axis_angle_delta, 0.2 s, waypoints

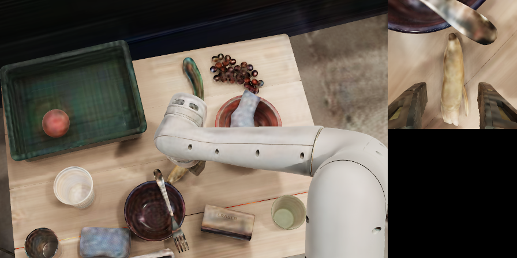R 551 -46 43, 0 0 -100, 80 59 0, 65. Camera 166 27 1331, 34 -8 -94, -24 -97 0

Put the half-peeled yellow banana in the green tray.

position: -0.1 0.0 -1.9; rotation: -0.03 0.88 0.47 0.4
